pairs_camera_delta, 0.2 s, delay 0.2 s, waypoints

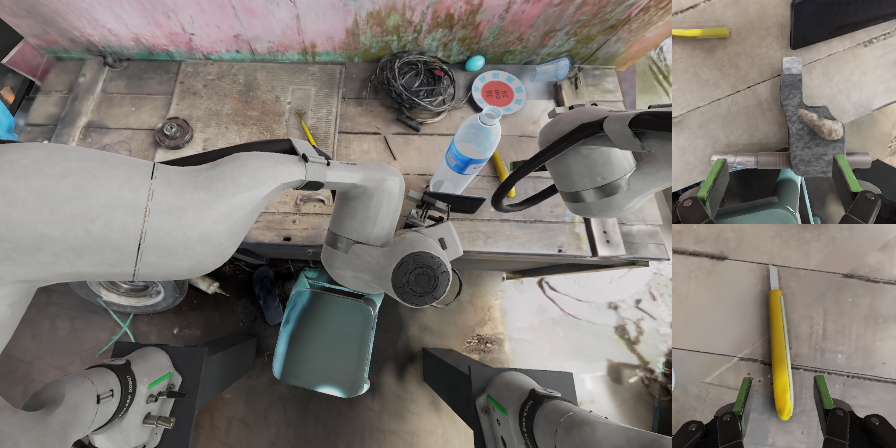R 492 -154 689, -3 -16 99, 99 -14 0, 57. L 161 40 648, 17 -8 98, 92 36 -14, 91. Camera 727, -3 -28 -96

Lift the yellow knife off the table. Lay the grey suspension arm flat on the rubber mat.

R: position x=-1 y=-5 z=+15 rotation rx=+0.5 ry=-0.9 rz=-0.7 grip=-1 | L: position x=+29 y=+6 z=+6 rotation rx=+0.2 ry=+0.0 rz=+0.1
